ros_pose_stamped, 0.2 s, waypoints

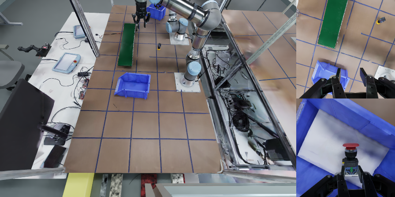R 288 -909 107, 0 0 -100, -100 -4 0, 34. L 487 177 466, 0 0 -100, -95 -32 0, 50. Camera 446 1133 1019, -3 -48 -88, -100 -1 4
right_pose: {position: {x: 0.2877, y: -0.9087, z: 0.1073}, orientation: {x: -0.721, y: 0.693, z: 0.000, w: 0.001}}
right_gripper: {position: 0.0338}
left_pose: {position: {x: 0.4871, y: 0.1765, z: 0.4663}, orientation: {x: -0.812, y: 0.583, z: 0.001, w: 0.002}}
left_gripper: {position: 0.0504}

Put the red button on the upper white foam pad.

right_pose: {position: {x: 0.2877, y: -0.9087, z: 0.0834}, orientation: {x: -0.721, y: 0.693, z: 0.000, w: 0.000}}
right_gripper: {position: 0.0000}
left_pose: {position: {x: 0.4871, y: 0.1766, z: 0.4663}, orientation: {x: -0.812, y: 0.584, z: 0.001, w: 0.002}}
left_gripper: {position: 0.0509}
